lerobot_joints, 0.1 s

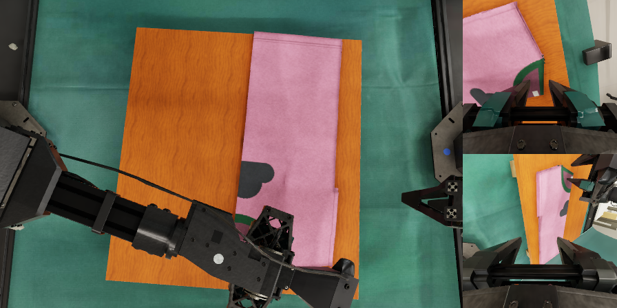R joints 59 -40 49 -39 69 -13, -103 -256 216, 10 63 -77, 9 76 64, 64. L joints -19 37 -31 0 82 1, -182 -35 119, -1 -3 -100, -93 36 0, 32. Camera -142 -4 782, 19 2 -98, 1 -100 -2
{"right_j1.pos": 58.8, "right_j2.pos": -40.2, "right_j3.pos": 49.3, "right_j4.pos": -38.9, "right_j5.pos": 68.9, "right_j6.pos": -13.4, "right_grip.pos": 99, "left_j1.pos": -19.2, "left_j2.pos": 37.1, "left_j3.pos": -30.8, "left_j4.pos": 0.0, "left_j5.pos": 82.2, "left_j6.pos": 0.9, "left_grip.pos": 50}

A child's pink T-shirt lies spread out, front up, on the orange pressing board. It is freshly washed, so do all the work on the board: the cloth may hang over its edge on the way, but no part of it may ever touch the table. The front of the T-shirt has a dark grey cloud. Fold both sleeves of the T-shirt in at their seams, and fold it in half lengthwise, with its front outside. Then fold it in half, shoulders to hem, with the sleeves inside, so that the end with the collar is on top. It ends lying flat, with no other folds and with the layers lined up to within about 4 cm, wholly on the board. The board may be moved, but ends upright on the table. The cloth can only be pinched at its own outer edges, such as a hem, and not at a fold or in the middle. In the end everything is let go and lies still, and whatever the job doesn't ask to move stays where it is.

{"right_j1.pos": 58.8, "right_j2.pos": -40.2, "right_j3.pos": 49.3, "right_j4.pos": -38.9, "right_j5.pos": 68.9, "right_j6.pos": -13.4, "right_grip.pos": 100, "left_j1.pos": -19.4, "left_j2.pos": 38.8, "left_j3.pos": -30.7, "left_j4.pos": 0.1, "left_j5.pos": 82.5, "left_j6.pos": 0.8, "left_grip.pos": 0}
